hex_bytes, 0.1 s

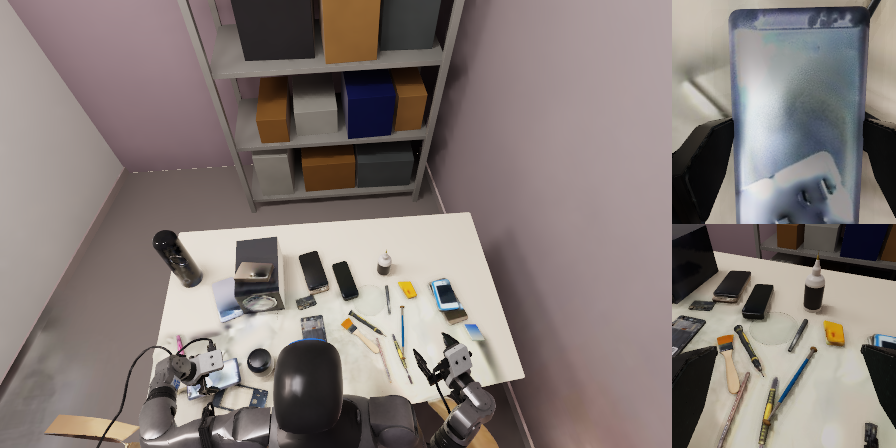R 206 935 290, -46 27 85, 89 3 46, 82. L -364 1099 257, 38 92 10, 32 -3 -95, 70. Camera 1135, -2 82 57, 100 3 0

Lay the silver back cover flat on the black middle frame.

80080080080080080000080E8588087DA800868A3B
